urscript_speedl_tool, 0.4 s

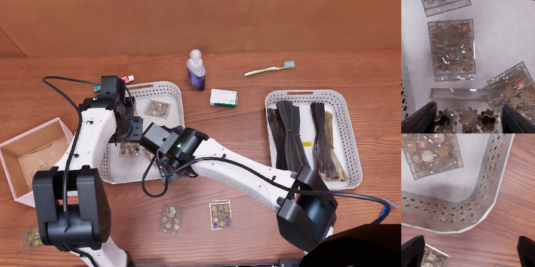R -50 781 267, -7 97 23, 93 -2 36, 74. L -206 799 366, 2 98 20, 100 -3 3, 52. Camera 896, 0 91 42, 100 0 0

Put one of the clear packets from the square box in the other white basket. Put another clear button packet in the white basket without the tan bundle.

speedl(in_tool([-0.122, 0.064, -0.024, -0.08, 0.01, 0.28]), a=5) # right
rq_move(23) # right
speedl(in_tool([0.087, 0.080, 0.077, 0.05, 0.04, -0.07]), a=5) # left
rq_move(226) # left
